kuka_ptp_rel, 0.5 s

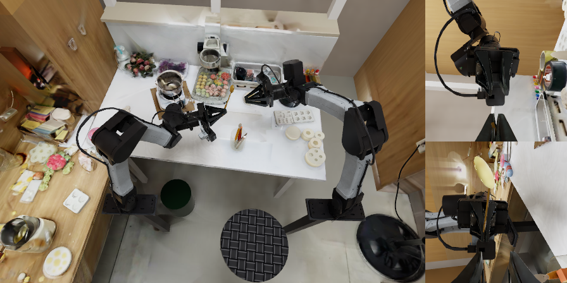R joints 24 115 84 -7 -70 50, 367 -58 214, -15 97 -21, 11 -19 -98, 22. L joints -36 108 43 72 39 83, 310 40 206, 25 -96 10, -1 -11 -99, 3. Camera -192 50 933, 46 3 -89, 3 -100 -2

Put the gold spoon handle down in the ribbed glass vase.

R: PTP_REL {A1 0.70, A2 2.88, A3 -0.73, A4 12.84, A5 -0.61, A6 13.06}
R: GRIP(20.7)
L: PTP_REL {A1 -0.14, A2 0.64, A3 0.09, A4 1.17, A5 0.33, A6 0.09}
L: GRIP(0.0)
